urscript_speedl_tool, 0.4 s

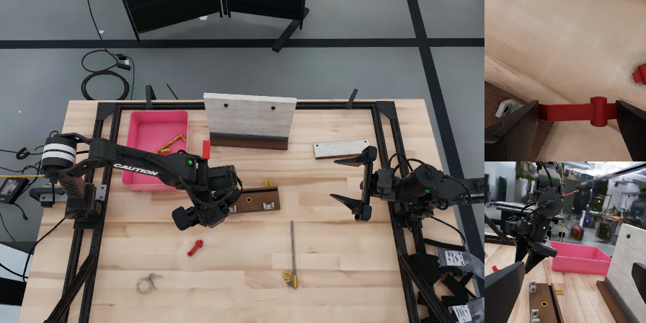R 228 830 331, -98 -6 17, 18 -18 97, 80. L -85 979 276, 22 94 -25, -86 7 -51, 55. Camera 1041, -1 91 41, 100 1 0

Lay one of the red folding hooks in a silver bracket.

speedl(in_tool([0.000, 0.000, 0.000, 0.00, 0.00, 0.00]), a=5) # right
rq_move(0) # right
speedl(in_tool([-0.012, -0.043, -0.009, 0.28, 0.04, -0.68]), a=5) # left
rq_move(210) # left
